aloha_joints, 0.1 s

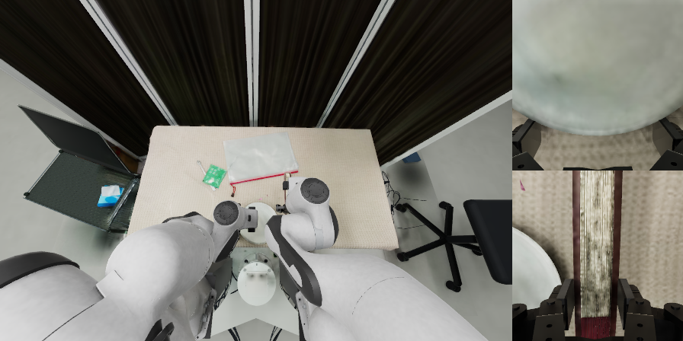R joints -4 -15 29 -167 17 153 -38, 317 -128 103, 0 1 -100, 5 -100 -1, 32. L joints -36 5 4 -170 -7 176 19, 273 88 16, 1 -1 -100, -100 -1 -1, 85. Camera 197 10 866, 36 1 -93, 3 -100 0
[-0.633, 0.084, 0.062, -2.968, -0.129, 3.075, 0.330, 1.00, -0.067, -0.261, 0.505, -2.912, 0.291, 2.668, -0.670, 0.38]

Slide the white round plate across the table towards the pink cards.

[-0.700, 0.032, 0.122, -2.956, -0.032, 2.987, 0.217, 1.00, -0.085, -0.252, 0.519, -2.905, 0.273, 2.670, -0.634, 0.15]
